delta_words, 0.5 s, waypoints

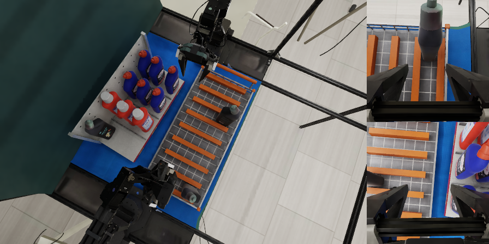R 35 715 336, -23 79 -57, -93 -1 37, 62. L -40 765 -84, 60 76 -27, -41 0 -91, 53. Camera 1029, 0 98 21, 100 0 0

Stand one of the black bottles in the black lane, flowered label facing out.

R tipaway 0 open 1 L right 22 down 5 near 12 cw 4 open 1
